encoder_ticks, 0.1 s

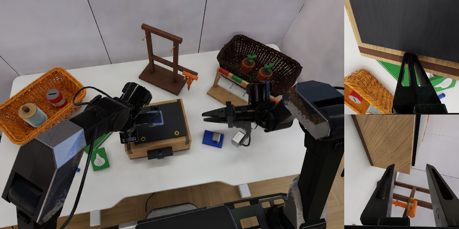R joints 2 124 -38 -37 69 -139, 345 -168 112, 22 94 -26, 0 26 96, 41. L joints -38 127 -94 42 12 52, 358 88 114, 35 0 -94, -94 0 -35, 0. Camera 45 7 757, 46 -9 -89, -18 -98 0
2069,3461,1615,1622,2837,465,41,1620,3493,975,2529,2186,2644,0

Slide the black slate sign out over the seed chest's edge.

2069,3461,1615,1622,2837,465,40,1589,3538,890,2574,2190,2616,0
